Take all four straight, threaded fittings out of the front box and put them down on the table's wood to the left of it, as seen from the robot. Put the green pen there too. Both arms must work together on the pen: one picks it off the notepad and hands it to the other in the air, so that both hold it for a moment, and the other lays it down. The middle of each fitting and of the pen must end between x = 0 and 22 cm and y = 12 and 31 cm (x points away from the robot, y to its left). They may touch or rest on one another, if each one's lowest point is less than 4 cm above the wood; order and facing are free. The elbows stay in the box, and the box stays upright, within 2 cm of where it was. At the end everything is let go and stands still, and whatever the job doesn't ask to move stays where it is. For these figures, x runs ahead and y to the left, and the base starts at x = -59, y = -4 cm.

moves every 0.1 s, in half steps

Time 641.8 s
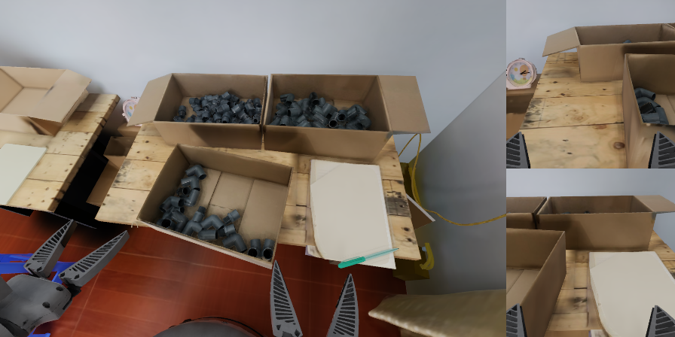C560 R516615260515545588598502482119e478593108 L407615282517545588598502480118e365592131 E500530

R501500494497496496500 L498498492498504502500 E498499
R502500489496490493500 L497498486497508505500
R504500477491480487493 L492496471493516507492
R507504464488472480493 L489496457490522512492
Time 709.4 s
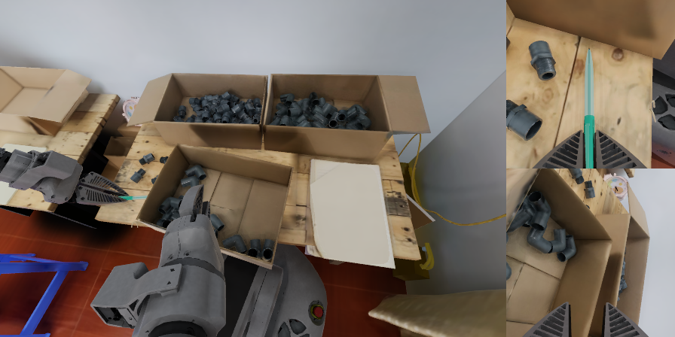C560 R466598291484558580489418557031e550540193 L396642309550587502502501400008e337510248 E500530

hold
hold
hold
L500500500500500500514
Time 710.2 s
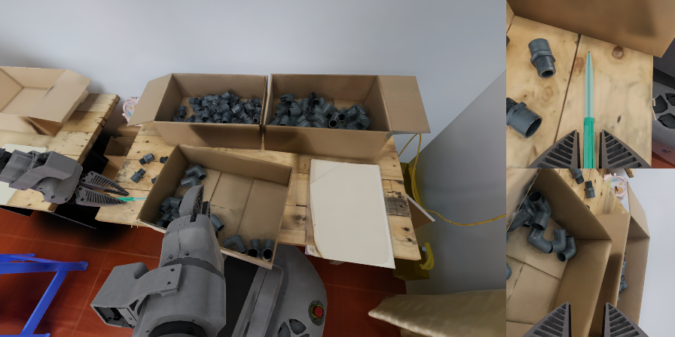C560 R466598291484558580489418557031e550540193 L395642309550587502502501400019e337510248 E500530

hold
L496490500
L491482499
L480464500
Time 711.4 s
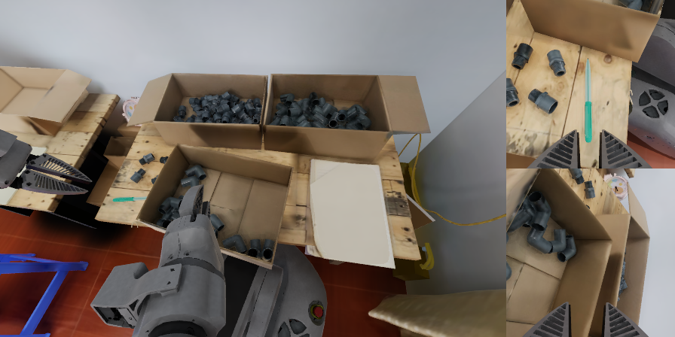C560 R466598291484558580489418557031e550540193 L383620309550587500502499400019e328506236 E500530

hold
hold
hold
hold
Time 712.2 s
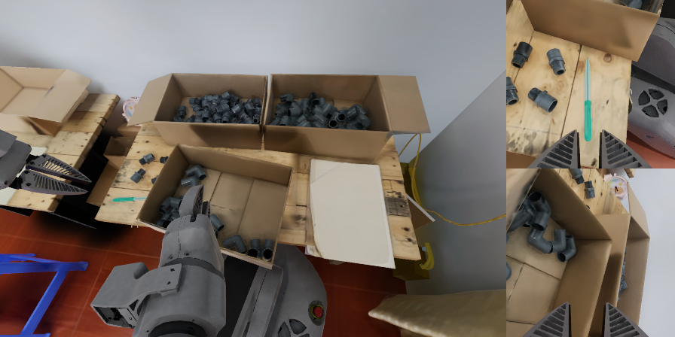C560 R466598291484558580489418557031e550540193 L383620309550587499502498400019e328506236 E500530

hold
hold
hold
hold
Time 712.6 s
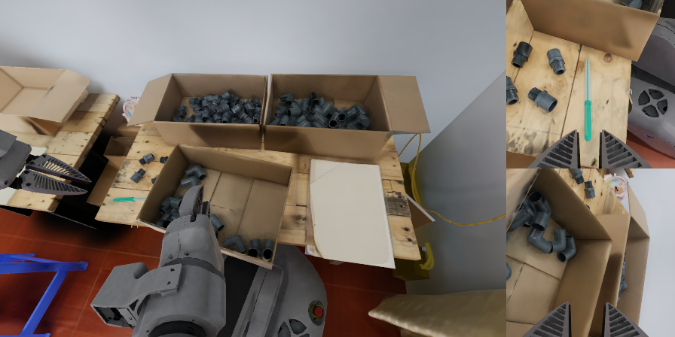C560 R466598291484558580489418557031e550540193 L383620309550587499502498400019e328506236 E500530

done
